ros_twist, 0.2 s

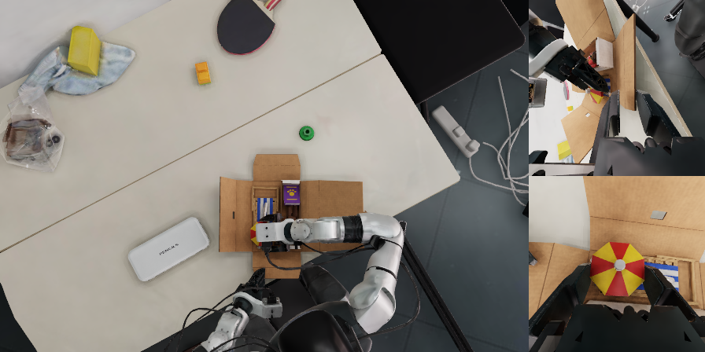R 252 -22 26, 30 58 -76, 89 -46 1, 63. L 163 32 37, 34 -69 -64, -61 35 -71, 22. Camera 223 -8 1354, 12 -7 -99, -50 -87 0

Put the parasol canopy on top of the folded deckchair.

right_twist: {linear: {x: -0.003, y: 0.001, z: -0.002}, angular: {x: 0.01, y: -0.01, z: -0.01}}
right_gripper: {position: 0.074}
left_twist: {linear: {x: 0.000, y: -0.001, z: 0.001}, angular: {x: 0.00, y: 0.00, z: -0.03}}
left_gripper: {position: 0.000}
